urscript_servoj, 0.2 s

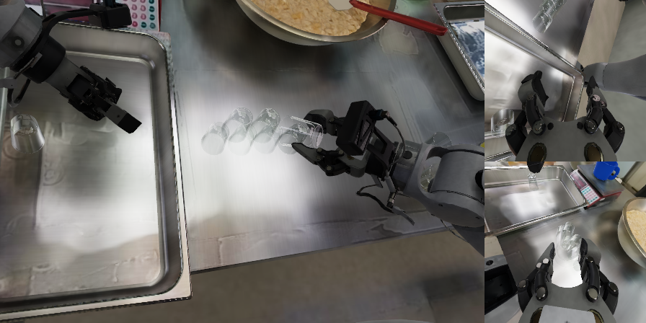R joints -63 -32 55 -123 -44 -15 30, 419 -81 192, 53 74 -41, 85 -48 22, 46. L joints 8 -41 -13 -66 -40 -38 -88, 438 205 196, -23 -72 -65, -67 -37 65, 77. Camera 151 196 704, 37 -29 -88, -11 -96 26
servoj([-1.0997, -0.5519, 0.9678, -2.1551, -0.7703, -0.2587, 0.5164]) # right
rq_move(157) # right
servoj([0.1431, -0.7153, -0.2205, -1.1477, -0.6918, -0.6663, -1.5280]) # left
rq_move(92) # left

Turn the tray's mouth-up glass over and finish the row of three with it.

servoj([-0.9563, -0.6030, 0.9433, -2.1026, -0.6627, -0.2869, 0.7603]) # right
rq_move(171) # right
servoj([0.0866, -0.7062, -0.1772, -1.1544, -0.5753, -0.7122, -1.5291]) # left
rq_move(89) # left
